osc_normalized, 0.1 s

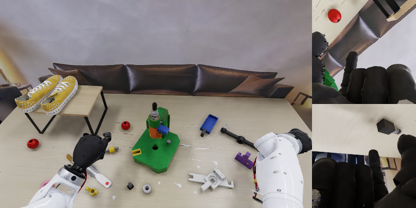R 512 -569 63, 63 -10 -77, 15 99 0, 35, tips -47 -123 197, -26 -163 198, -42 -128 96, -29 -131 86, -8 -124 83. L 449 197 135, 67 -21 -71, 69 -19 70, 41, tips -23 126 203, -15 173 189, -28 134 93, -16 135 89, 2 128 78. Camera 83 -17 686, 72 1 -69, 1 -100 -1

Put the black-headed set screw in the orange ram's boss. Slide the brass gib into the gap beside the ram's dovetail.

[0.003, 0.007, 0.004, 0.000, 0.000, 0.000, 0.19, 0.000, 0.000, 0.000, 0.000, 0.000, 0.000, 0.000, 0.000, 0.000, 0.000, 0.000, 0.000, 0.000, 0.000, 0.000, -0.001, 0.041, -0.012, -0.054, 0.041, 0.056, 0.18, 0.000, 0.000, 0.000, 0.000, 0.000, 0.000, 0.000, 0.000, 0.000, 0.000, 0.000, 0.000, 0.000, 0.000, 0.000]
